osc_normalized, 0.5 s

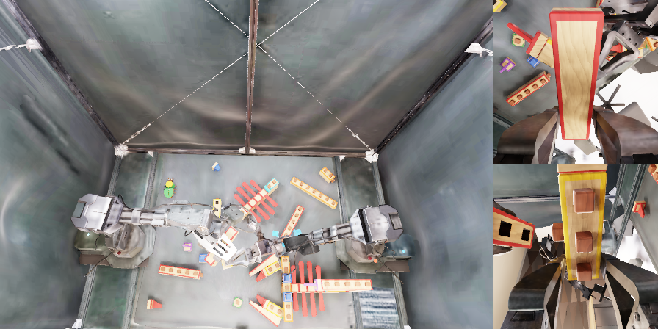R -97 58 218, -30 96 1, -4 -1 -100, 30. L -83 95 304, -21 -9 -97, -61 -77 20, 31. Camera -220 17 1235, 43 -1 -90, 2 -100 2

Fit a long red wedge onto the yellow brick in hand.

[0.000, 0.000, 0.000, 0.000, 0.000, 0.000, 1.00, 0.064, -0.034, 0.021, 0.148, 0.148, 0.527, 1.00]
